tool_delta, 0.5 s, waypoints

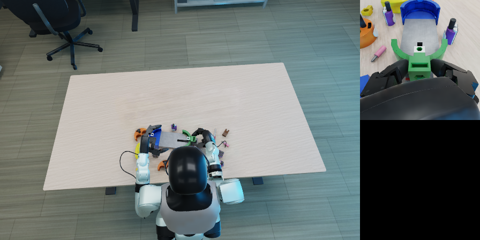R 50 1043 441, -85 52 10, 12 -1 99, 31, tips -12 62 127, -11 101 125, -47 42 56. L -95 881 384, 94 5 34, -29 -40 87, 94, tips 19 25 124, 20 135 130, 46 40 54. Camera 1105, -2 88 47, 100 2 0

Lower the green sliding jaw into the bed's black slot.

R506500511500500499469t500500500i500500500m500500500 L500500500
